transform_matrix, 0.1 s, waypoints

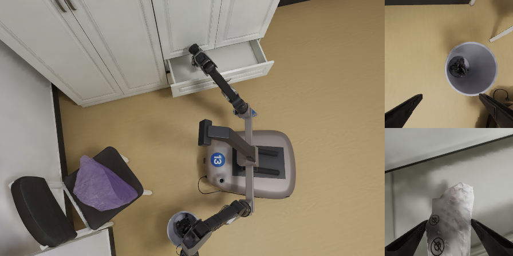R 249 -669 413, 5 -27 -96, -100 -2 -4, 71. L 237 575 379, 2 -7 -100, 25 -96 7, 95. Camera 250 305 1859, 2 -31 -95, -100 -5 0
right matrix: 0.003 -0.999 0.047 0.249 -0.963 -0.016 -0.270 -0.669 0.271 -0.045 -0.962 0.413; gripper: 0.071
left matrix: 0.967 0.255 0.022 0.237 0.256 -0.964 -0.069 0.575 0.003 0.073 -0.997 0.379; gripper: 0.095

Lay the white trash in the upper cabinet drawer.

right matrix: 0.009 -1.000 0.030 0.247 -0.966 -0.016 -0.258 -0.666 0.258 -0.027 -0.966 0.344; gripper: 0.069
left matrix: 0.967 0.253 0.013 0.237 0.253 -0.965 -0.069 0.575 -0.005 0.070 -0.998 0.379; gripper: 0.096
